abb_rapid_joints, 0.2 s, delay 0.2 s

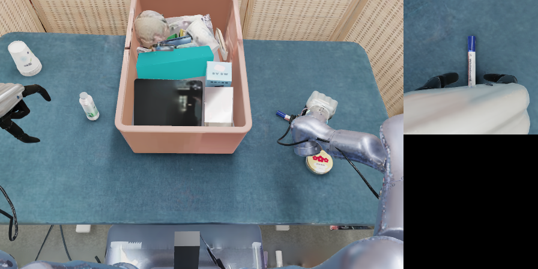R joints 53 -91 22 -66 11 59 -52, 507 -355 52, 13 22 -97, 85 -52 0, 41, tips 1 93 121, -11 129 142, -21 77 98, -34 85 78, -49 82 69. L joints -22 -32 -6 -119 78 53 -7, 341 331 257, 10 -44 -89, 99 -7 15, 89, tips -11 74 138, -1 150 141, 12 80 93, 28 85 80, 45 83 72. Camera 2 7 845, 47 -5 -88, 1 -100 6
T_ROB_R: MoveAbsJ [53.3,-90.6,22.3,-65.6,10.8,58.6,-52.2], vmax, fine, tool0;
T_ROB_R: g_MoveTo 40.6;
T_ROB_R: Set_thumb [0.5,93.2,120.7];
T_ROB_R: Set_index [-10.8,129.3,142.4];
T_ROB_R: Set_middle [-20.8,77.4,98.3];
T_ROB_R: Set_ring [-33.8,85.0,78.1];
T_ROB_R: Set_little [-49.4,82.0,68.5];
T_ROB_L: MoveAbsJ [-22.1,-31.9,-6.0,-119.3,78.4,53.1,-7.3], vmax, fine, tool0;
T_ROB_L: g_MoveTo 89.0;
T_ROB_L: Set_thumb [-10.9,74.1,137.9];
T_ROB_L: Set_index [-1.2,150.3,141.2];
T_ROB_L: Set_middle [12.2,80.5,93.2];
T_ROB_L: Set_ring [27.8,85.4,79.8];
T_ROB_L: Set_little [44.5,83.1,71.7];

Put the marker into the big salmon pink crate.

T_ROB_R: MoveAbsJ [53.5,-95.1,21.8,-59.2,9.3,56.3,-51.3], vmax, fine, tool0;
T_ROB_R: g_MoveTo 37.8;
T_ROB_R: Set_thumb [0.5,93.1,120.8];
T_ROB_R: Set_index [-10.8,129.5,142.4];
T_ROB_L: MoveAbsJ [-22.1,-31.6,-6.0,-119.3,78.6,53.2,-7.2], vmax, fine, tool0;
T_ROB_L: g_MoveTo 95.9;
T_ROB_L: Set_thumb [-10.9,74.2,137.9];
T_ROB_L: Set_index [-1.2,149.9,141.3];
